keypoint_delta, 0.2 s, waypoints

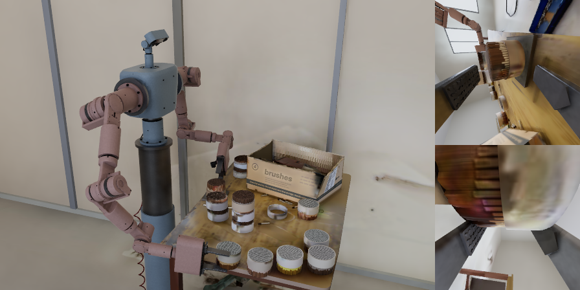R 28 920 1268, 99 11 -13, 11 -99 -2, 61. L 8 881 1930, -16 41 -90, 8 91 41, 81. Camera 953, 0 34 94, 100 0 0

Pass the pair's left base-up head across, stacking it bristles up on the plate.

R500500500504460499496540501 L500499498498500500500500500
